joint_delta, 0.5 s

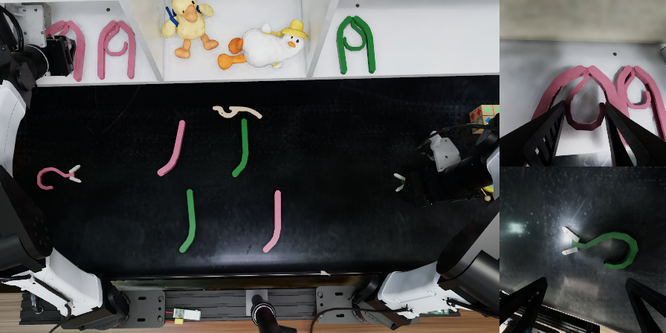R joints -36 100 59 -57 -7 -46, 216 -383 42, -6 19 -98, 14 -97 -19, 92. L joints 17 110 81 -19 17 11, 507 347 142, 71 -10 -70, -6 -99 8, 46. Camera 67 -9 891, 24 -2 -97, -2 -100 1

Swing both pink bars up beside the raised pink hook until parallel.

R515479515541556583501 L484540525502426477454
